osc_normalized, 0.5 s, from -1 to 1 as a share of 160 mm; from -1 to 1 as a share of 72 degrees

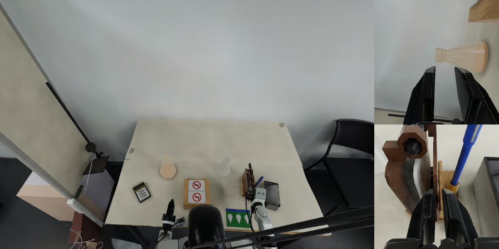R 303 -301 79, 90 -11 -43, -14 -99 -4, 8. L 235 137 117, 98 -16 9, 9 -1 -100, 21. Camera -116 59 1077, 68 0 -73, -1 -100 -1

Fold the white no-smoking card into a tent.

[-0.282, 0.036, 0.132, 0.000, 0.000, 0.000, 0.83, 0.000, 0.000, 0.000, 0.000, 0.000, 0.000, 0.53]
